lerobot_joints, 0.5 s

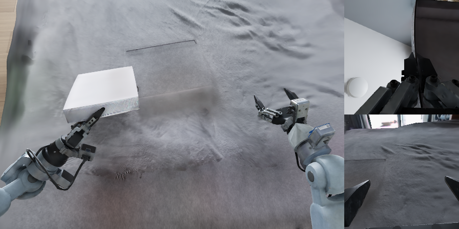R joints -76 47 50 120 46 -35 -10, 542 -340 156, 93 24 -27, 25 -97 0, 101. L joints 23 -10 48 -111 54 21 -55, 445 153 233, 55 -73 40, 69 13 -71, 3. Camera 150 -2 850, 41 -4 -91, -2 -100 4
{"right_j1.pos": -75.9, "right_j2.pos": 47.0, "right_j3.pos": 50.4, "right_j4.pos": 119.5, "right_j5.pos": 45.7, "right_j6.pos": -35.3, "right_j7.pos": -9.9, "right_grip.pos": 100, "left_j1.pos": 23.1, "left_j2.pos": -9.8, "left_j3.pos": 48.4, "left_j4.pos": -110.6, "left_j5.pos": 54.4, "left_j6.pos": 20.6, "left_j7.pos": -55.0, "left_grip.pos": 2}

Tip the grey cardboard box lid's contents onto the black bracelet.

{"right_j1.pos": -75.9, "right_j2.pos": 47.0, "right_j3.pos": 50.4, "right_j4.pos": 119.5, "right_j5.pos": 45.7, "right_j6.pos": -35.3, "right_j7.pos": -9.9, "right_grip.pos": 100, "left_j1.pos": 22.8, "left_j2.pos": -9.5, "left_j3.pos": 48.2, "left_j4.pos": -110.9, "left_j5.pos": 54.4, "left_j6.pos": 20.4, "left_j7.pos": -54.6, "left_grip.pos": 0}
